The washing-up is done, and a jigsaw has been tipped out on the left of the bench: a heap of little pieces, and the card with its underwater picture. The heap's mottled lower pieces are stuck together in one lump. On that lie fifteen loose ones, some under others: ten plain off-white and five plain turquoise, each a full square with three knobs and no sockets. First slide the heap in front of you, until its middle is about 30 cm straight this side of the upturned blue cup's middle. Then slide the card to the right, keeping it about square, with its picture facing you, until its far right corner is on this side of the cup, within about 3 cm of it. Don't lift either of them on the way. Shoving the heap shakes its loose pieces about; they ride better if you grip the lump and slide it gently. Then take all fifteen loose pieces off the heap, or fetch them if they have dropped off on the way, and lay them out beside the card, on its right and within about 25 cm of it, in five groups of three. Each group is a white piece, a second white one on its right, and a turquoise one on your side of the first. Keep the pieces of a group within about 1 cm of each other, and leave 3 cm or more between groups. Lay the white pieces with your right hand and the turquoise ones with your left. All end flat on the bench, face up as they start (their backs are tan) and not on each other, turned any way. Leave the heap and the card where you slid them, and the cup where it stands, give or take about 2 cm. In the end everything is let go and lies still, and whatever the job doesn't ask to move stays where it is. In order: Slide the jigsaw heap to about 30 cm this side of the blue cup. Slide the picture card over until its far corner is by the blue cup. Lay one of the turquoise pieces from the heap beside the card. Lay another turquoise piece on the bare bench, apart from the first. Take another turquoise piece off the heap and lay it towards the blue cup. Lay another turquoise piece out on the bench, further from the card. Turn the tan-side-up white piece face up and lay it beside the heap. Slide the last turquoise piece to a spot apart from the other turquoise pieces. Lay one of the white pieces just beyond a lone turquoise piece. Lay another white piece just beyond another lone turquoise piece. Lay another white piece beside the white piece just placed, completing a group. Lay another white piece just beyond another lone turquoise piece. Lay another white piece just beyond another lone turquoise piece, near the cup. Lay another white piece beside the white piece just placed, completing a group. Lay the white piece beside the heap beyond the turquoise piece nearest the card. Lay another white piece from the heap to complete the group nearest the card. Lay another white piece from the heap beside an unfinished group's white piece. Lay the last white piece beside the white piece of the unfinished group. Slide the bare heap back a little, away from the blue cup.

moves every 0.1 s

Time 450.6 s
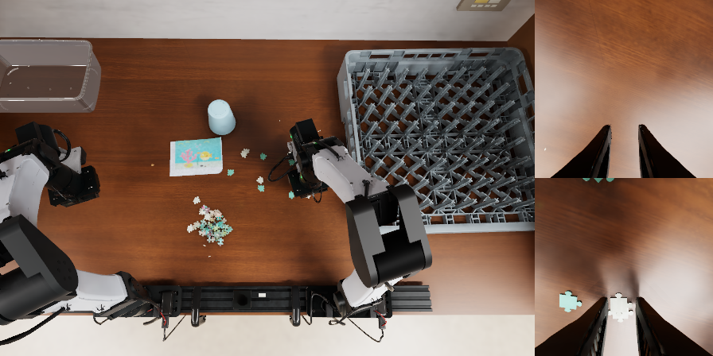C572 R528721312499600499596501529024 L395708302499600499593502536023

R500502498
R500501498
hold
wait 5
R500500500500500500489
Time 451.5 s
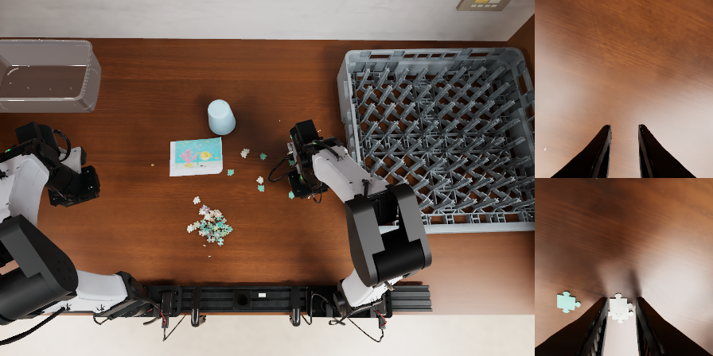C572 R528721311500600499596501529022 L395708302499600499593502536023

R500500500500500500489
R500500500500500500495
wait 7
R498494506502500501500
R496488512505500502500
R496476512505500501500
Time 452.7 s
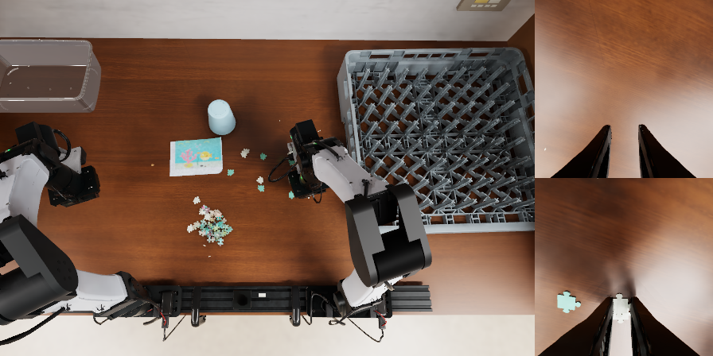C572 R528721311500600499596501529016 L395708302499600499593502536023

R496465511505500501500
R494463518507503502500
R492466525510507503500
R491475533510513502500
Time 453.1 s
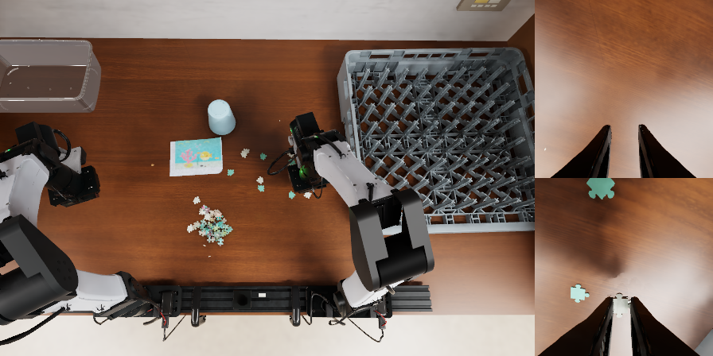C572 R527715314499600501597501526016 L395708302499600499593502536023

R490480538509518502500
R490485544509522501500
R491492543506524500500
R493495541506525499500
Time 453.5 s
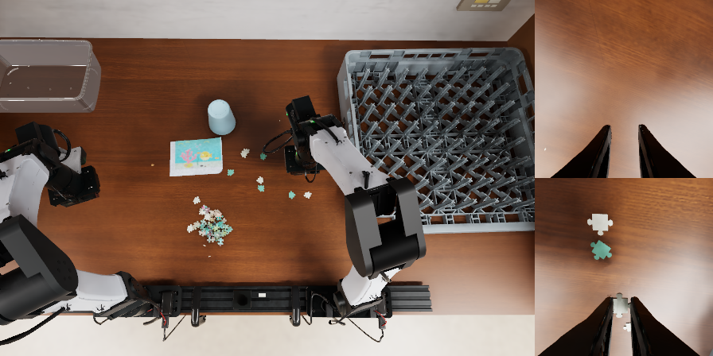C572 R524712324497600506600502509016 L395708302499600499593502536023

R494495541507524499500
R497494531506518498500
R498499524505515498500
R499503521505512498500
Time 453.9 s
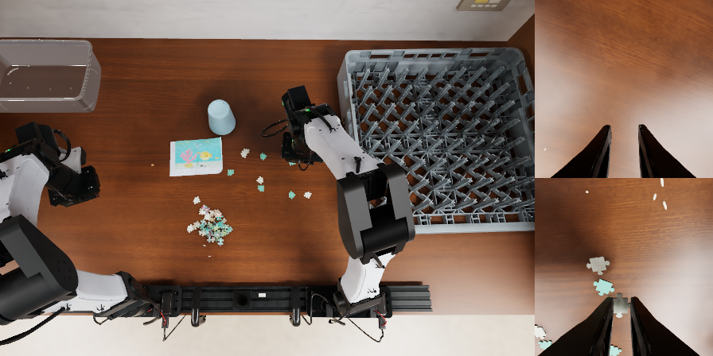C572 R523714332500600509599501487016 L395708302499600499593502536023

R499504519505510498500
R499503517505506498500
R499501515505504498500
R499501513504502498500
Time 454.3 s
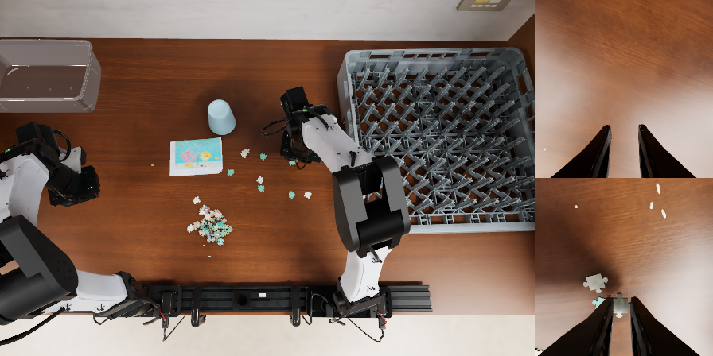C572 R523718334501599510598501481016 L395708302499600499593502536023

R500501510503501498500
R500502509503500498500
R500503509503500498500
R500503507503500498500
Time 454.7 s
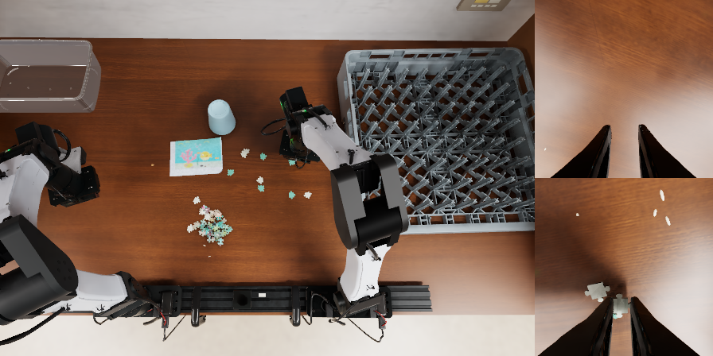C572 R523719336501599511598502480016 L395708302499600499593502536023

R501504505
R502502504
R503502501
R503502501
R503502501
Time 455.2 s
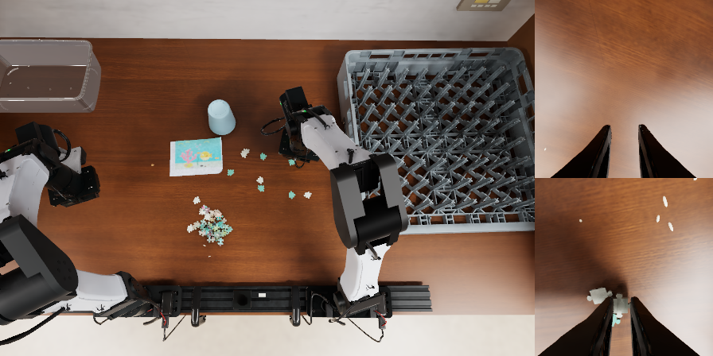C572 R522719337501599513598502480016 L395708302499600499593502536023

R503502501
R502502501
hold
hold
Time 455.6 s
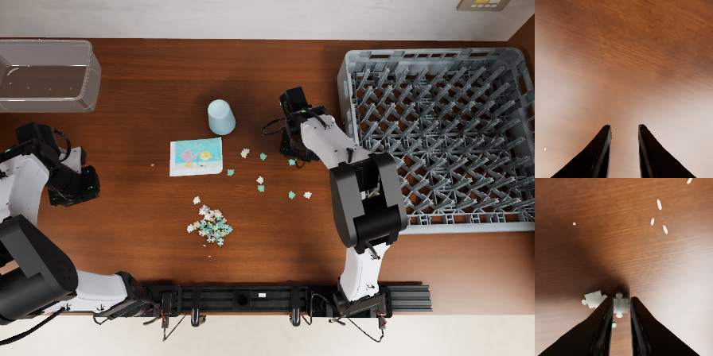C572 R523720337503599513598500480016 L395708302499600499593502536023

hold
hold
hold
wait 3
R499498501500500501520
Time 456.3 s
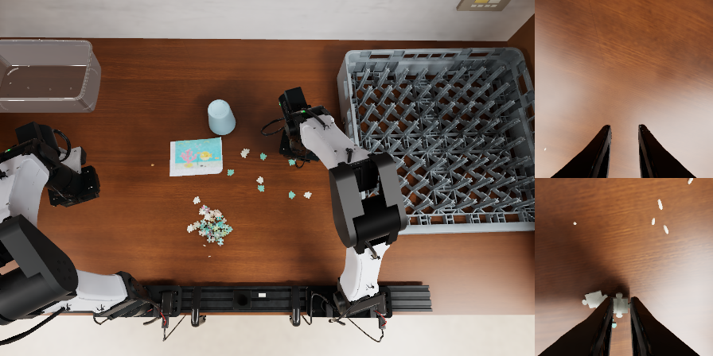C572 R523720337503599513598500480021 L395708302499600499593502536023

R499496502501500501520
R497486504502500501511
R495477506504500502500
R496473503503498502500
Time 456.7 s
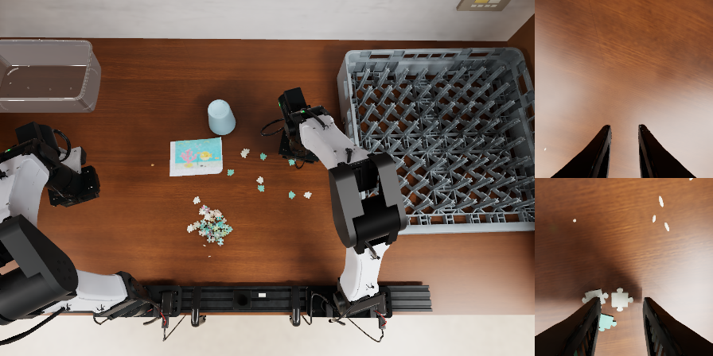C572 R523720336503599512598499480036 L395708302499600499593502536023

R497470502503495503500
R500468491502492503500
R502468481501488504500
R502473481501489504500
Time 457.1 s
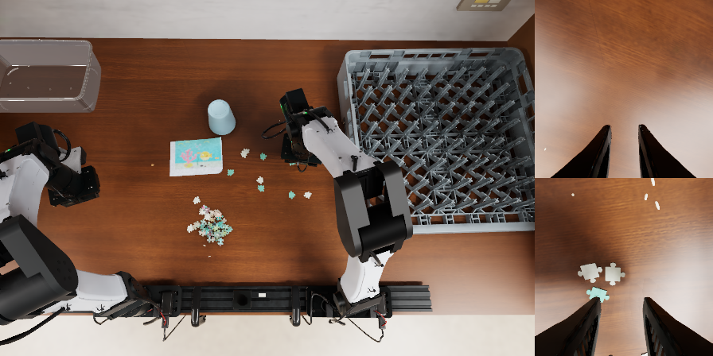C572 R524715331503599510599498486036 L395708302499600499593502536023

R504481473498488504500
R506486467496487503500
R505486470497488503500
R505485471498488503500
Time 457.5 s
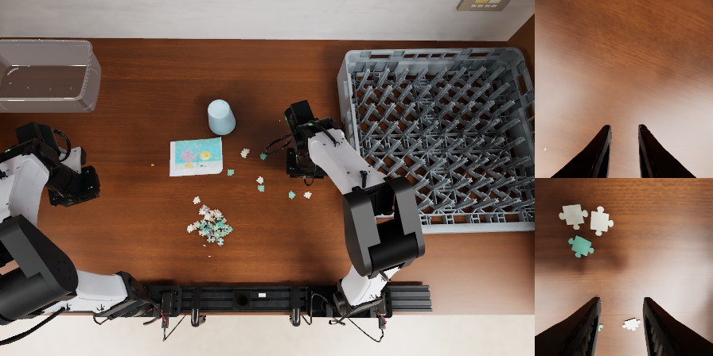C572 R526714321502600504600498496036 L395708302499600499593502536023

R505486472498489503500
R505488471498489503500
R502488480499491504500
R500493485499492504500
